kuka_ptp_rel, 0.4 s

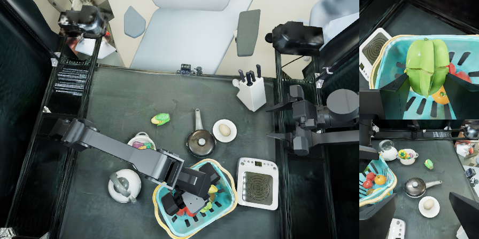R joints 4 37 64 -62 1 1, 5 -263 301, 3 81 -58, 100 -3 1, 69. L joints -26 130 127 -52 8 33, -212 -74 173, -32 -50 -81, -62 75 -22, 39. Camera -202 -8 928, 31 1 -95, 5 -100 0

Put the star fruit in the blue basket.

R: GRIP(69.2)
L: PTP_REL {A1 -0.08, A2 0.35, A3 -1.65, A4 1.70, A5 -0.05, A6 0.06}
L: GRIP(32.8)
